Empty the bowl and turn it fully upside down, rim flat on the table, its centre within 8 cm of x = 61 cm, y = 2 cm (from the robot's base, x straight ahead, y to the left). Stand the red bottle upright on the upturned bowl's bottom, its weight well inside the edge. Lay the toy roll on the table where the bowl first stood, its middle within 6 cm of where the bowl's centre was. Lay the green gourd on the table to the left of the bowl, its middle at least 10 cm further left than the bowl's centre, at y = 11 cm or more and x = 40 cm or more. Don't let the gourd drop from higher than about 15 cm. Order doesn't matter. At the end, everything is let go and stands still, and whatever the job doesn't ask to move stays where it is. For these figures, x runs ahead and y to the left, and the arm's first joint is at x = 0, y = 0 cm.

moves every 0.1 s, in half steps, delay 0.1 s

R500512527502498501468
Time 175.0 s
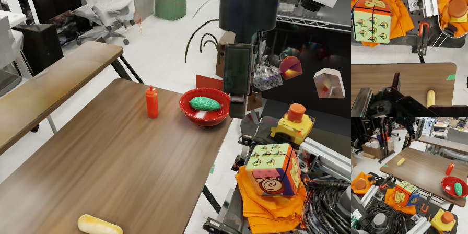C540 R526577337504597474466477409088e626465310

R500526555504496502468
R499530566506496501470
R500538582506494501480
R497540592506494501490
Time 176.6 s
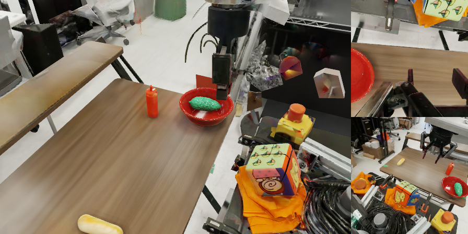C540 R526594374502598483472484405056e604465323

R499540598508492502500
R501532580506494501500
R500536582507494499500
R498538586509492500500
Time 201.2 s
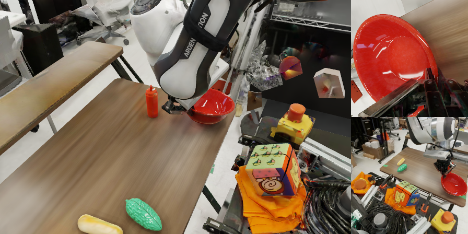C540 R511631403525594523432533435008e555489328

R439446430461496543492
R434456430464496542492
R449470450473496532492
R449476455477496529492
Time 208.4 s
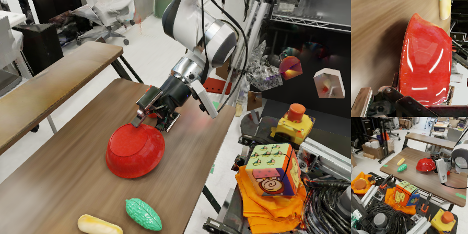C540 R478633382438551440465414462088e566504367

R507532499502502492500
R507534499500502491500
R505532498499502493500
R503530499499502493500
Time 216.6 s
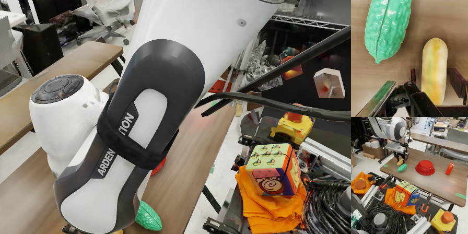C540 R462647328500600500465500406045e544500312

R503502499499498497460
R504500500501498498470
R504500500501498498472
R504500500501498498472
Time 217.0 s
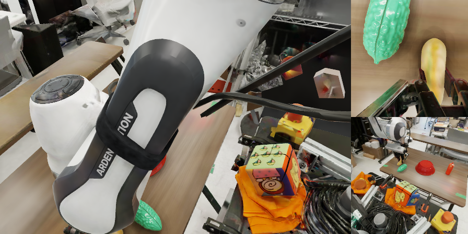C540 R462647327499600500465500406028e544500312

R504500500501500498472
R504500500
R504500500
R504500500
hold
R504482500
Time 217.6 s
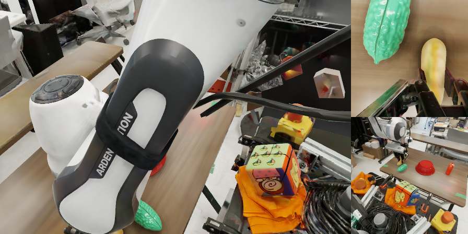C540 R462647327500600500466500406028e544500312

R504464502
R502438501
R500412500
R500420500
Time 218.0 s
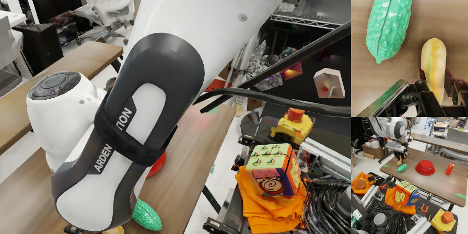C540 R463645328501600500466500406028e545499312

R503438499
R508462502
R512480503
R513486504
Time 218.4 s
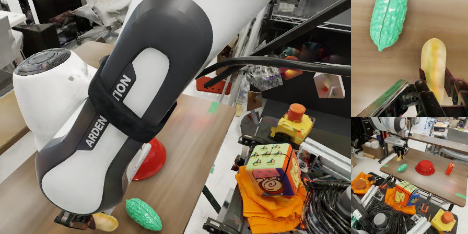C540 R461638327501600499466499406028e548495312

R512486503
R507484504
R504484502
R502488501
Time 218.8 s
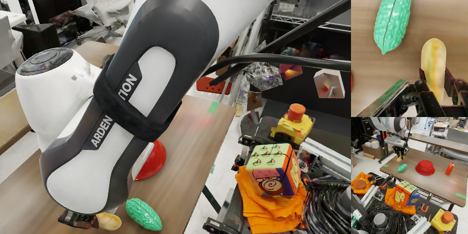C540 R463637327501600500466500406028e548494311

R499496502
hold
R495504502
R495506502
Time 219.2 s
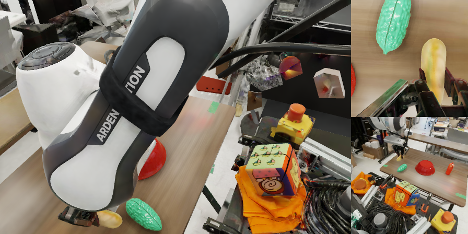C540 R463635327501600500465500406028e550493311

R496504500
R496504500
R496506500
R497506501
R497506501
R497506501
R514484527
R531462551
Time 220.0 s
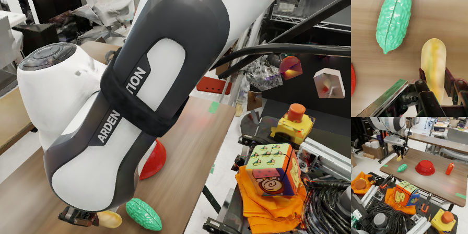C540 R463636328500600500465500406028e550492312

R547452572500502500490
R559446580
R565444581496500500490
R554454558
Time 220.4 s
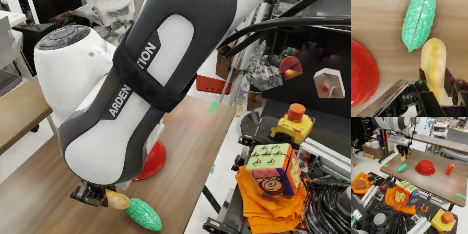C540 R467632338500600502463502407028e552490314

R555466556
R557474557496498500490
R561480566
R550482553
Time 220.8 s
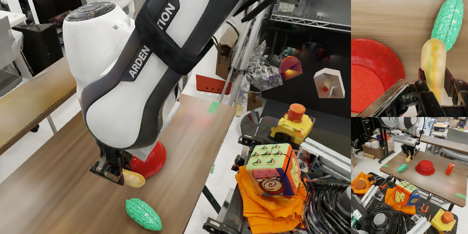C540 R474629348501600502461502408028e556486318

R550482558496498503490
R552482561
R558482568496498503490
R547482554
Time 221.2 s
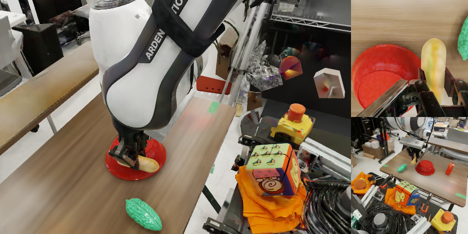C540 R481629358501600502460502408028e559484322

R548482557496500503490
R547482559
R554484567
R545484553
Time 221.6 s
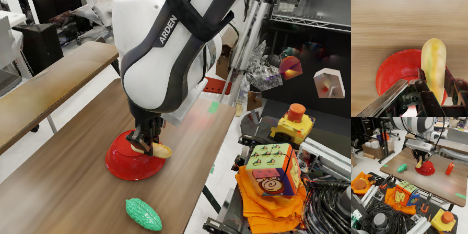C540 R488629368502600502459503409028e561483325

R545484558494500504490
R547482559494500504490
R550482567496500505490
R542482552496500505490
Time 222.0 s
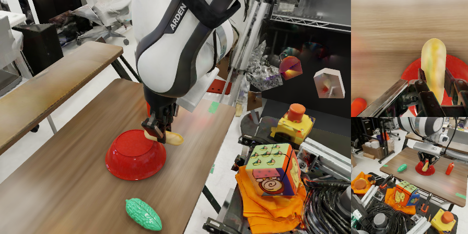C540 R495629378502600502458503409028e563482329

R541484553496500505490
R542484556496500505490
R548484566495500506490
R539486552495500506490
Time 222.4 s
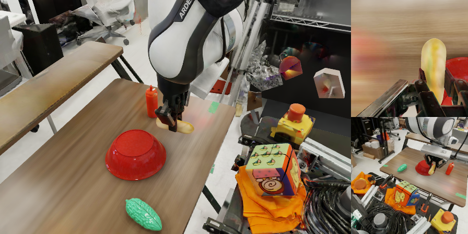C540 R502629388503600503457503410028e564482333

R542486556495500506490
R541486558495500506490
R546486565495500506490
R534486552496500505490
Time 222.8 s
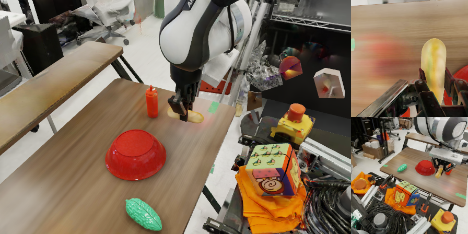C540 R509628398502600502456503410028e566482337

R534492557496500505490
R533498561496500505490
R537506569495500506490
R526506560496500505490
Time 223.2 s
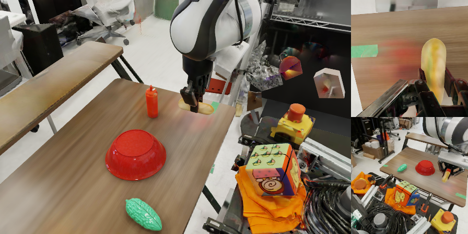C540 R516628406502600502454503411028e568482341

R523530558496500505490
R515548552
R512562548496498505490
R506560543
